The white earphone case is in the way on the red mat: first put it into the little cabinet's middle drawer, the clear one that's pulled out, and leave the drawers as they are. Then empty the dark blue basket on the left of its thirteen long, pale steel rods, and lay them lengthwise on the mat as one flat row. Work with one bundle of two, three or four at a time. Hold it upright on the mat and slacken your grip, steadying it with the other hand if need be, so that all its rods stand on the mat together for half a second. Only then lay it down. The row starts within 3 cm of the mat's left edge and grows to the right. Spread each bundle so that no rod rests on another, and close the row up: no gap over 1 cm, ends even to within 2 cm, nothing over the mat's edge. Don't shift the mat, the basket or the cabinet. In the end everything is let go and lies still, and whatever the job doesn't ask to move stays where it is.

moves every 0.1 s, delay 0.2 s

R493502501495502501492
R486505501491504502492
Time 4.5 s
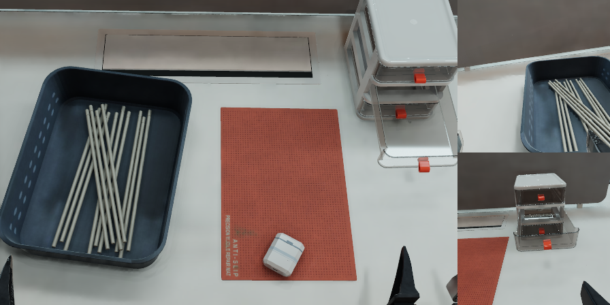C560 R573674318499507600600506501088 L429674315514508599599505486088

R480505502487507503495
R478506502484510504500
R476506503483512505500
R477507502483513506500
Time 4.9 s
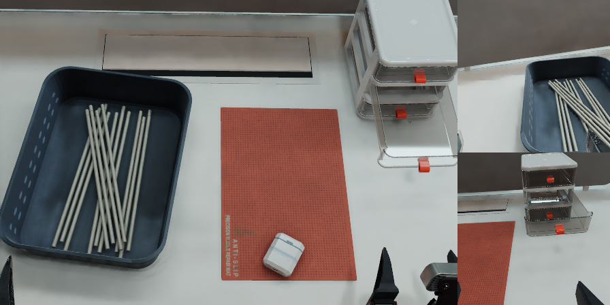C560 R565677319500522598600506498081 L429674315514508599599505486088

R477508502483512506500
R476509501482512506500
R475510501482511506500
R475510500481511506500
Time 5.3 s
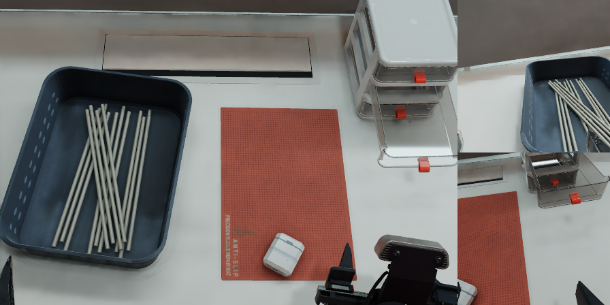C560 R554680320510545589599508485081 L429674315514508599599505486088

R475510500481511506500
R473511499481510505500
R473512498480510505500
R474511497481510505500
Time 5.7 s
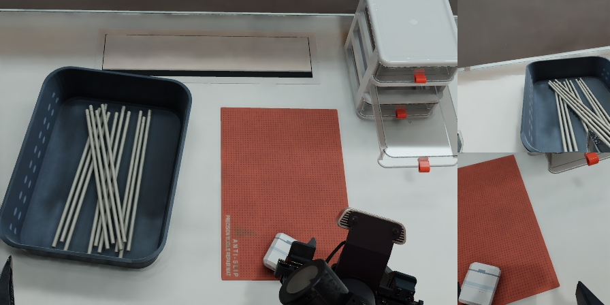C560 R544683321517565574595508471081 L429674315514508599599505486088

R485507496487507503500
R488506496489505502500
R488504497489505501500
R486505498489505502500
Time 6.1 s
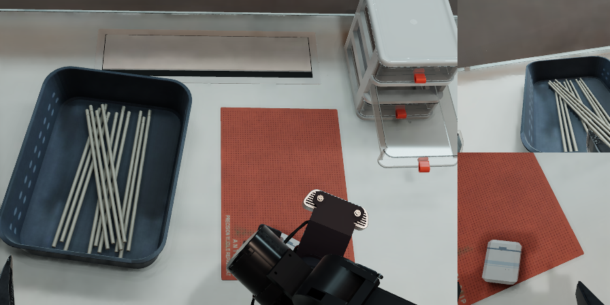C560 R534687321520579557592505460081 L429674315514508599599505486088

R492504497491504501500
R494503497492503501500
R495502497493503500500
R495502497494503500500
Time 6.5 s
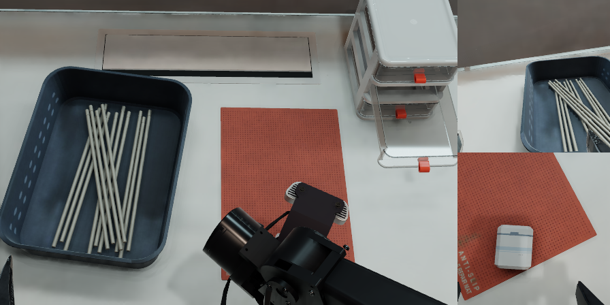C560 R529689321520586547590503456081 L429674315514508599599505486088

R495501497494503500500
R495501498494503500500
R496501498494503500500
R499501497496502500500
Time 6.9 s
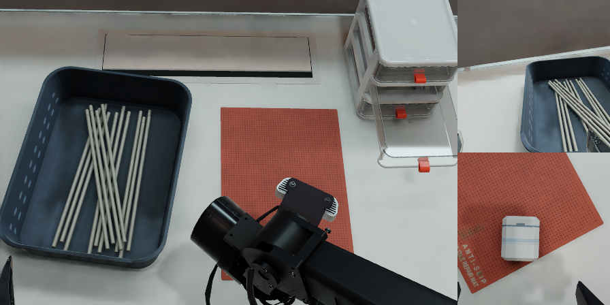C560 R526690321521589540588501453081 L429674315514508599599505486088

R502500497
R503499497
R503499498
R503499498
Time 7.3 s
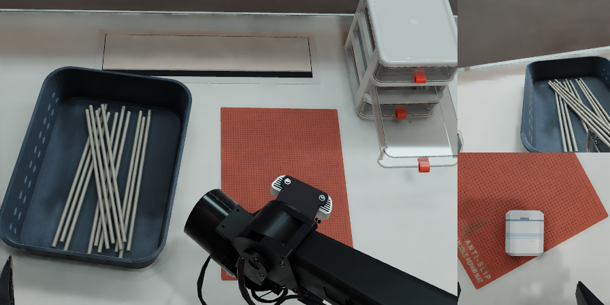C560 R524690321520591536587500451081 L429674315514508599599505486088

R503499497
R502499498
hold
hold
hold
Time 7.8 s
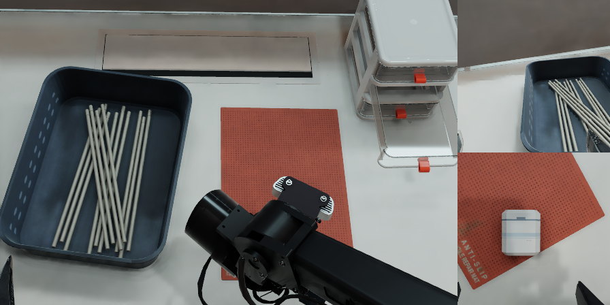C560 R525690321521591536587499451081 L429674315514508599599505486088

hold
R502510506500500500487
R503522511500500500487
R504531514500499500492
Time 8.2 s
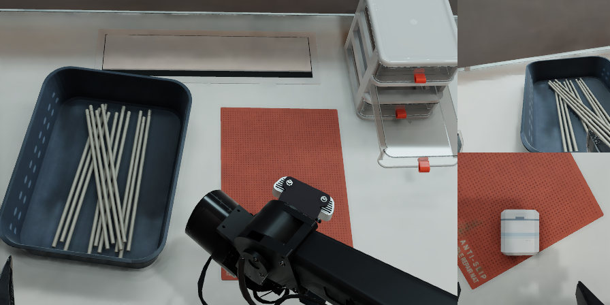C560 R525690321522591536587499451079 L429674315514508599599505486088

R503530513
R502525512
R502520510
R502517508
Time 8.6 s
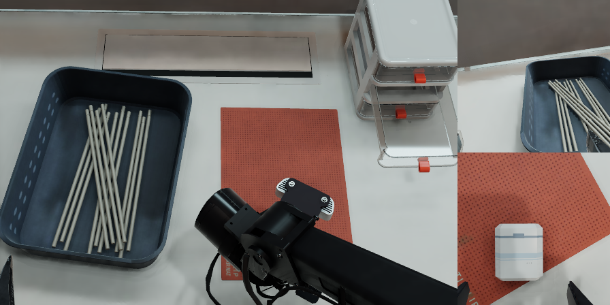C560 R527700325522591535587499450069 L429674315514508599599505486088

R501515506
R501513504
R501511503
R502510503
